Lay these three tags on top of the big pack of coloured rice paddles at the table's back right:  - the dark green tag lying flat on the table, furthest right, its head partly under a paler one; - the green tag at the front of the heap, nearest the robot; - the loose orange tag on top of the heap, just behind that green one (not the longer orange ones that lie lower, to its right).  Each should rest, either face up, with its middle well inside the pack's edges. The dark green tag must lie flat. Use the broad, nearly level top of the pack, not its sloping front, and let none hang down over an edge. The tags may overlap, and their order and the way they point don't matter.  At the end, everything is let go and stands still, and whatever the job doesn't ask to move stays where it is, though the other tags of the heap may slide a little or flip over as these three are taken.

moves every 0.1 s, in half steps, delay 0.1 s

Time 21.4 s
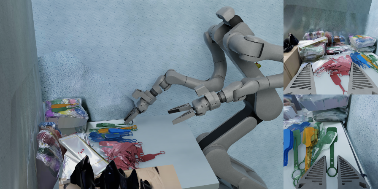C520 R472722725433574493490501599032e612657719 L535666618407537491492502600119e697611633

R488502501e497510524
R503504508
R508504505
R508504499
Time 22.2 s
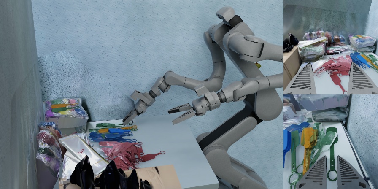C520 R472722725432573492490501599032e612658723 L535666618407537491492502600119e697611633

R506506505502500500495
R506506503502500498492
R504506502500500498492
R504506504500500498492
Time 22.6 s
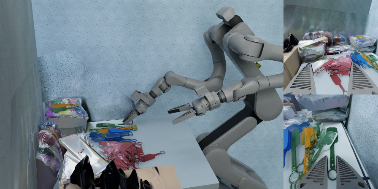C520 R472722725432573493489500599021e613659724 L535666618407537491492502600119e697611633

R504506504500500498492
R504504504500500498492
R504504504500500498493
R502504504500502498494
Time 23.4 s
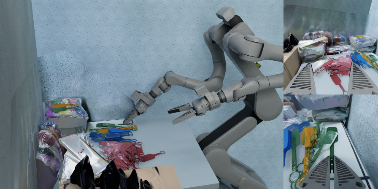C520 R473723725432573493489500599009e613659724 L535666618407537491492502600119e697611633

R500498504500500498506
R498492502
R497492524500506498500
R497492544502510500500
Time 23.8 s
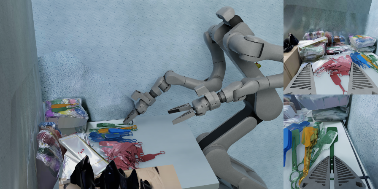C520 R473722727433574494491500600009e612659724 L535666618407537491492502600119e697611633

R497492562502514500500
R499494568500514498500e489504513
R499474546500510502500e496506514
R496448520501504506500
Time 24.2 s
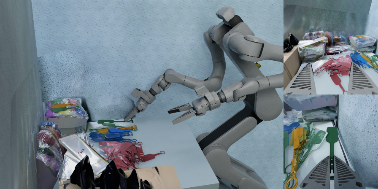C520 R473720737432574499498500600009e612659725 L535666618407537491492502600119e697611633

R498446504501500508500
R500452502501500508500
R502472502
R502492502
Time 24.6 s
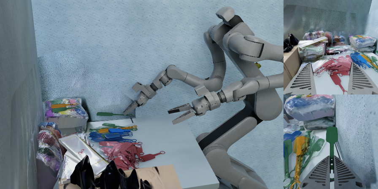C520 R472710736428570498498501600009e613659726 L535666618407537491492502600119e697611633

R502500504
R502500504
R502500504
R502500504
R502500504
R502500504
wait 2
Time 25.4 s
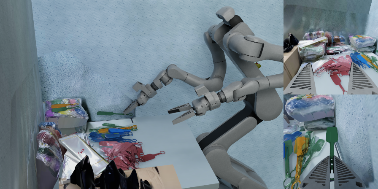C520 R473710737429570499499500600009e613659725 L535666618407537491492502600119e697611633

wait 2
R485476492500500504500
R471454485501502510500
R449420474500504516500
R433400467500504520500
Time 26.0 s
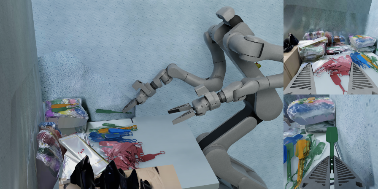C520 R469703734425566501500499600009e611658723 L535666618407537491492502600119e697611633

R420392461500504520500
R416394461500504518500
R406400459498504514500
R402408461499506510500
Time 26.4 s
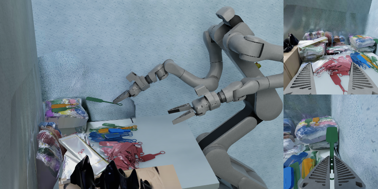C520 R451683726418557504504499600009e597653716 L535666618407537491492502600119e697611633

R390424460500508500500
R380438459499508494500e357436466
R371452464500508486500e342412471
R367462463500506482500
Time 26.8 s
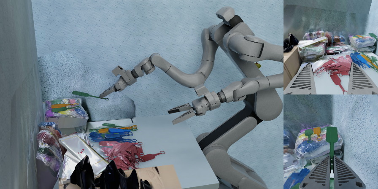C520 R432676721423563509510497599009e577642710 L535666618407537491492502600119e697611633

R380468457498504484500
R392468456497502490500
R410482460497502492500
R419492465497502494500
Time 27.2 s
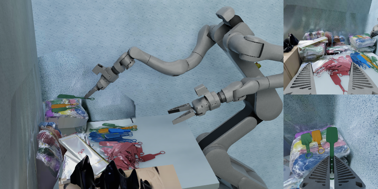C520 R411677715432572512513496599009e552621708 L535666618407537491492502600119e697611633

R443498474496500496500e438434529
R459500485496500498500e454460533
R475512509500502498500
R483514504500500498500
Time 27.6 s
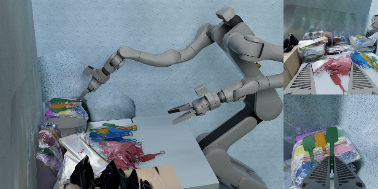C520 R405679712434574512513496599009e544611711 L535666618407537491492502600119e697611633

R490506499498500498514
R492498499496500500511
R494494497496500502507
R496494498
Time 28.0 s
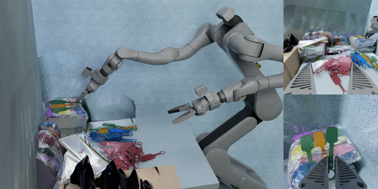C520 R404680712434574511513496599018e542609712 L535666618407537491492502600119e697611633

R498500496
R501502494
R501502494
R499500494
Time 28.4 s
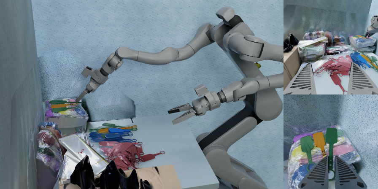C520 R404680713434574511513496599018e542609712 L535666618407537491492502600119e697611633

R501502494
R499502494
R499500494
R499500494
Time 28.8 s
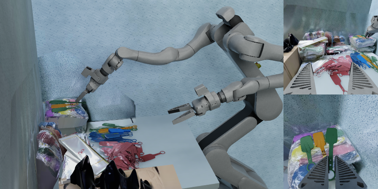C520 R404680712434575511513496599018e542609712 L535666618407537491492502600119e697611633

R496496496
R496496496
R496496496
R496496496
R496496496
R498496498
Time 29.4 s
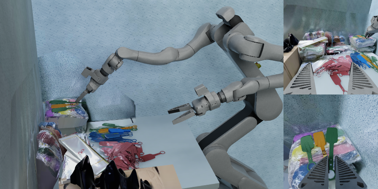C520 R404680712434575511513497599018e542609712 L535666618407537491492502600119e697611633

hold
hold
R502504498
R502504498
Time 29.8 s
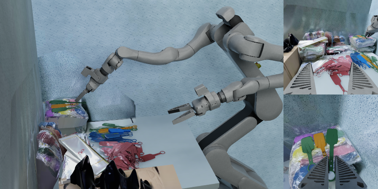C520 R404678712433574510513498599018e544612711 L535666618407537491492502600119e697611633

R516488500500500502500
R530472501502500504500
R552472502503500508509
R568476507503500512509
R587484510502500514521e593616496
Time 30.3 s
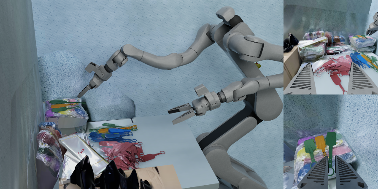C520 R411670712428569511513498599025e552622709 L535666618407537491492502600119e697611633

R601488513504502517517e604616507
R588498520505502513516
R569506516503502508509
R537506508502500502506
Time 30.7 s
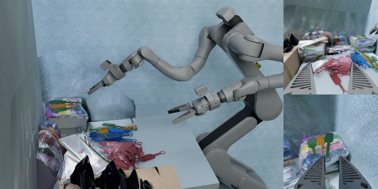C520 R426666714421560512513497599047e567638709 L535666618407537491492502600119e697611633

R515510506
R504506504
R502504502
R502504502
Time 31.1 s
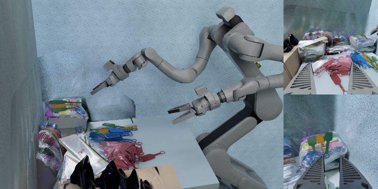C520 R428667714422561512513497599048e570640709 L535666618407537491492502600119e697611633

R502504502
R502504502
R502504502
hold
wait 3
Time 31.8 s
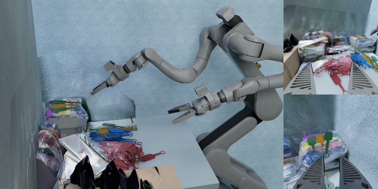C520 R428667714422561513513497599048e570640709 L535666618407537491492502600119e697611633

hold
hold
hold
hold
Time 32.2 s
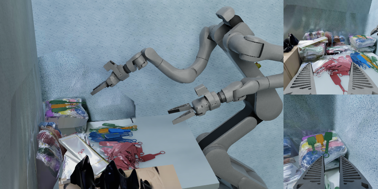C520 R428667714422561513513497599048e570640709 L535666618407537491492502600119e697611633

hold
hold
hold
hold
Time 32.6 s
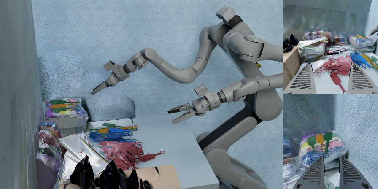C520 R428667714422561513513497599048e570640709 L535666618407537491492502600119e697611633

hold
hold
hold
hold
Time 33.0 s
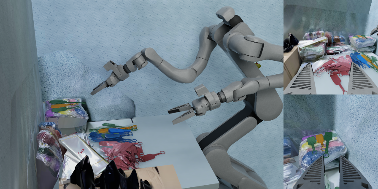C520 R428667714422561513513497599048e570640709 L535666618407537491492502600119e697611633

done
